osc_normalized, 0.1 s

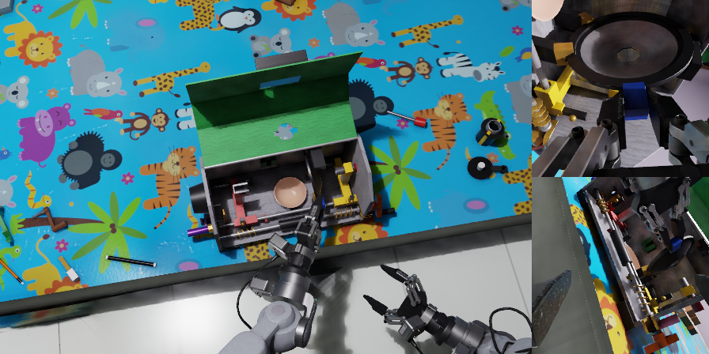R 306 -189 321, 72 68 -10, 44 -34 83, 100. L 490 -107 371, 86 -50 -12, 25 20 95, 18. Camera 105 84 1605, 35 -6 -93, -17 -99 0

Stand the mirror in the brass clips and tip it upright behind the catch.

[0.000, 0.000, 0.000, 0.000, 0.000, 0.000, -0.98, -0.007, -0.012, -0.010, 0.038, 0.003, 0.000, 1.00]
